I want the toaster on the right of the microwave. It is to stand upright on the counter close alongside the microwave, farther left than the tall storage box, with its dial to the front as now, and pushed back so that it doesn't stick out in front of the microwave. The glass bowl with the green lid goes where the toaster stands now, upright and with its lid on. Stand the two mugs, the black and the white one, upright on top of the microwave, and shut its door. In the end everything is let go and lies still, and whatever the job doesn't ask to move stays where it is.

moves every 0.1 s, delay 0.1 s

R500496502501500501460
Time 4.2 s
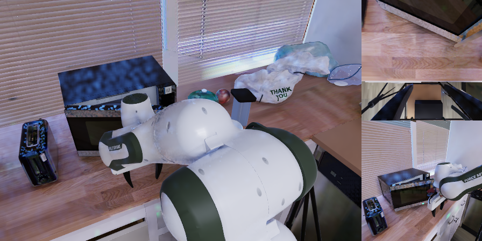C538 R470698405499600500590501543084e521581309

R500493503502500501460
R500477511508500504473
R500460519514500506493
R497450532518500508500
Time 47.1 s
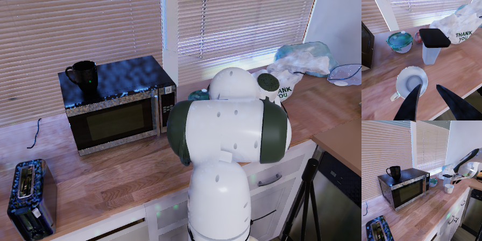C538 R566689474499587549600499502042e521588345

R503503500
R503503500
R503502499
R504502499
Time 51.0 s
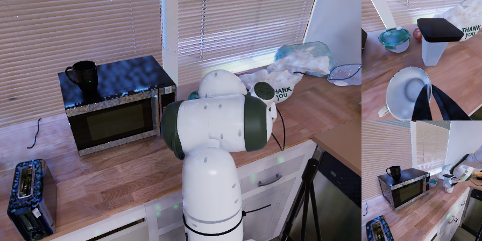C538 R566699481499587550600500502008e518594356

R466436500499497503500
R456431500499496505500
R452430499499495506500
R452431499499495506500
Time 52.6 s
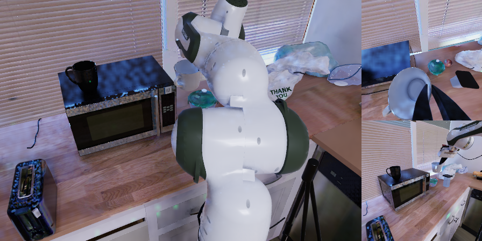C538 R517630485478585548597511523007e524584335

R462491527
R460500531497502500500
R459502532497502500500
R458501532497501500500
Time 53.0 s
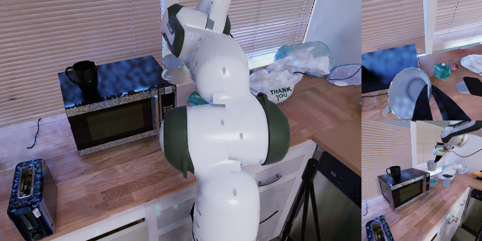C538 R505628490477585547596512526007e518586340

R457499532
R458498533498501500500
R459498532
R460498532498501501500
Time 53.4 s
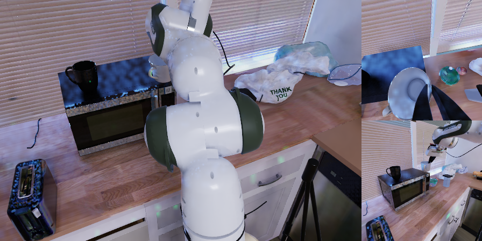C538 R492630498476586545595512528007e510591349

R462499530
R466498527498501501500
R471497524
R479496518
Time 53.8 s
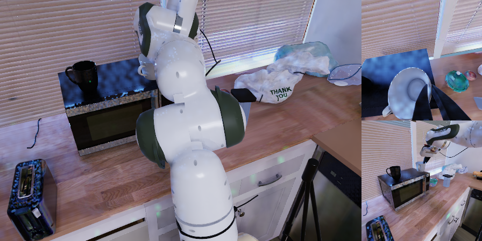C538 R482632505474586545595513530007e505596357

R482495514
R484495512
R484495510499502501500
R484495509
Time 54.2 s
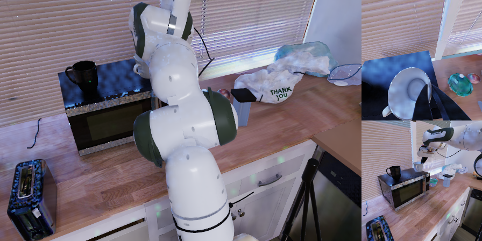C538 R477632509474586545595513530007e503600362

R485496508
R487496506
R487497506498502501500
R487497506
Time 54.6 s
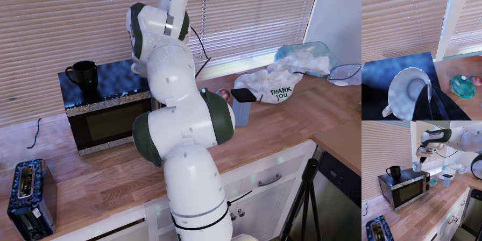C538 R475632511474585545594513530007e502602364

R488497506
R490496505
R492496504
R493496502
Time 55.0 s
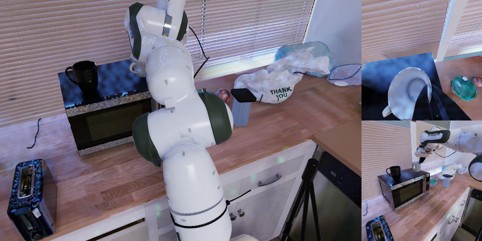C538 R473633512474585545594513531007e502604365

R493496501
R493496501
R494496501
R496496502
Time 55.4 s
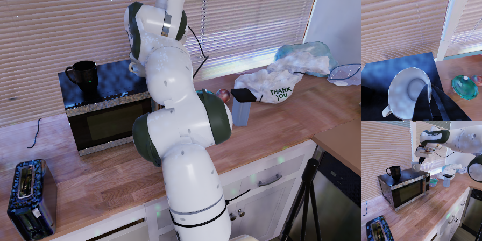C538 R472632512473586544595514529007e501605366

R498497502
R500498501
hold
R502500500
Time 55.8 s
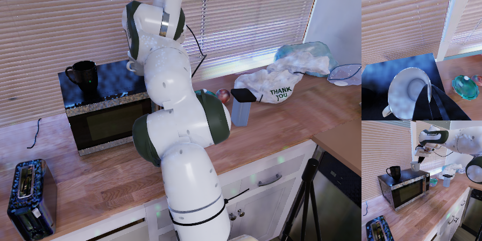C538 R471632512474586544595514529007e501606367

R502500499
hold
hold
hold
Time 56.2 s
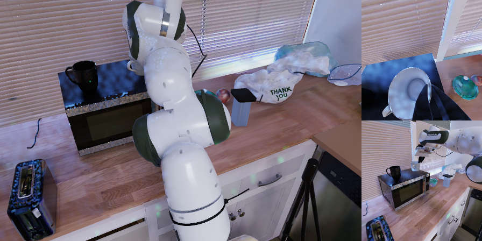C538 R472632512474586544595514528007e501606367

hold
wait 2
R499504499500499500490
R499508499
R499515499
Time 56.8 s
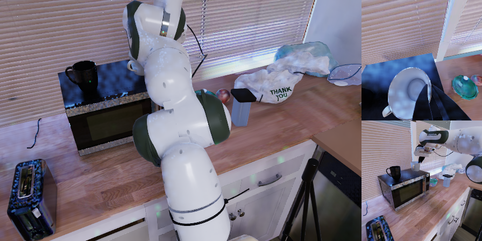C538 R472632512474586544595514528007e501606367

R499520499
R499519500
R499516500
R500509499
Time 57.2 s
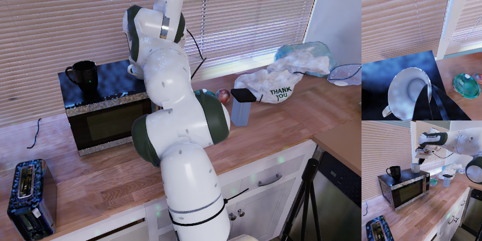C538 R472637512474587543595515527007e500606367

R500504499
R500503498502498500536
R500503498502498500536
R500504497501498500525
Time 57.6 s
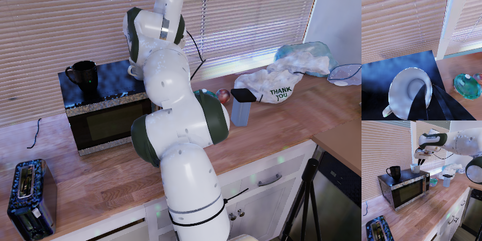C538 R471637513474586544595515527027e500606367

R500506496501497500506
R500507496
R500507496
R500504497
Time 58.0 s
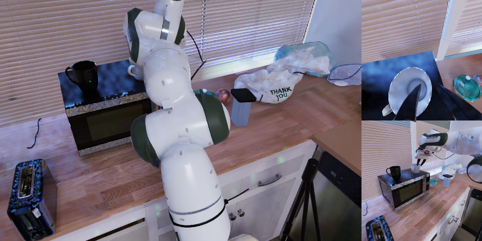C538 R472638513474586544595514529042e500605366

R500499497
R500493497
R505479492
R509466486
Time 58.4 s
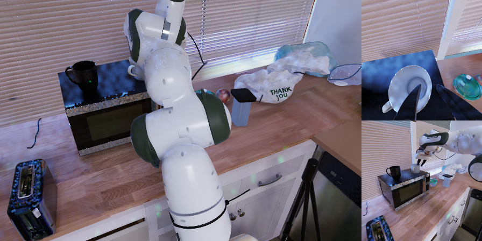C538 R472637512473585544594515529042e501603364

R521464483500505503520
R533468480499509506520
R532481483498510505509
R537495488499513508500
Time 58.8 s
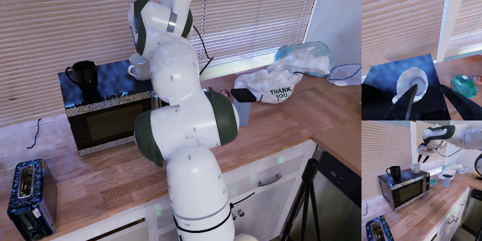C538 R477627508470583547594519527061e504599360

R539504495500517510500
R542510498501520513500
R544512499501521516500
R543511498501521517500
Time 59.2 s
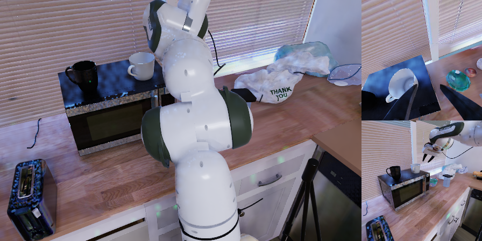C538 R489627507469579552595529514062e509594354

R543511497502521518500
R538513497502521518500
R535516498502521519500
R531520498502522519500
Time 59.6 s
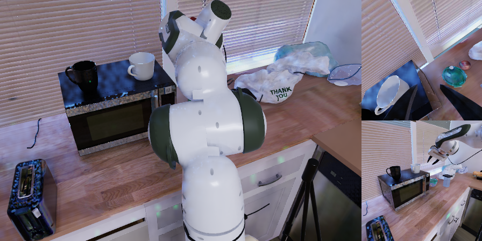C538 R502633507467572561589545496062e513590349

R528523499502522519500
R526525500503522519500
R523525501503521519500
R523524501503521519500
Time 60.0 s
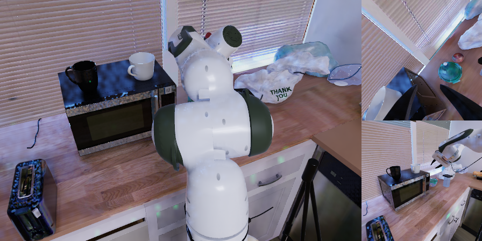C538 R511643506468564570576561479062e515589347

R524522502504520518500
R526520503505520517500
R526520505505519516500
R526521508505519516500
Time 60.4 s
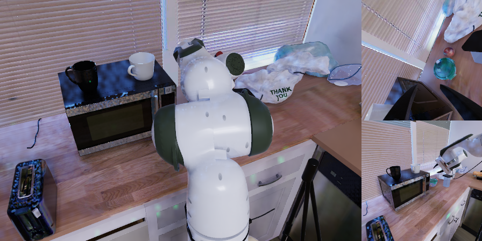C538 R518653504473556578556575465062e515589347

R525522511505519516500
R523526515504518515500
R520529518504517513500
R515533522504515512500
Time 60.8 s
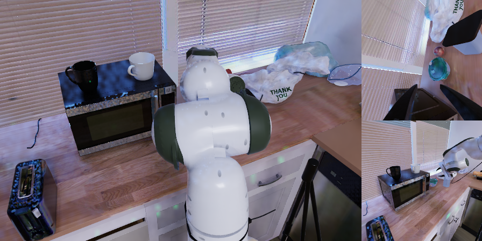C538 R525663502480550584534584458062e514590349

R512533526505514510500
R510530530505512509500
R509519531505509506500
R508513532505507505500
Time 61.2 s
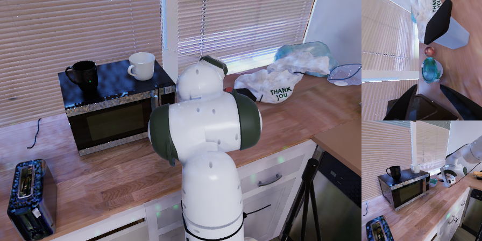C538 R527677502487548587517587454062e512594355

R508507532506506504500
R508504530506505504500
R508502529506504503500
R507500528506503502500
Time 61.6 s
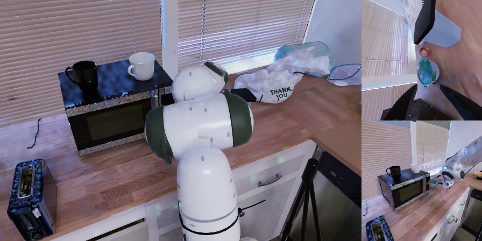C538 R527684504491547588509588453062e509597359

R506498528506502502500
R505496528507502501500
R504494527506501501500
R504494526506501501500
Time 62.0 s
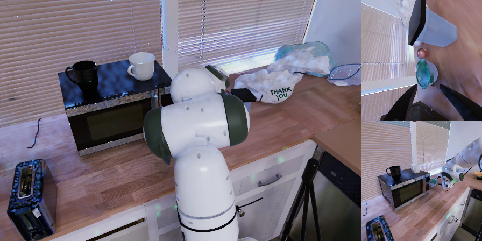C538 R528688504493547588504588453062e508599361

R503495526506501501500
R503493526506501501500
R503491526506500500500
R503489525506499499500
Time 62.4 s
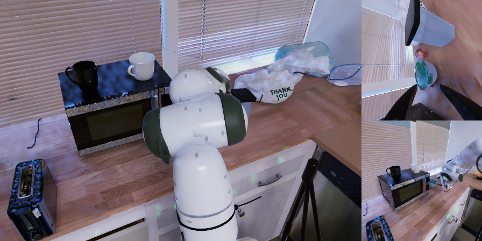C538 R528690505494547588502589453062e508600362

R503487525506499499500
R503487524506499499500
R503487524506499499500
R503489522505499499500
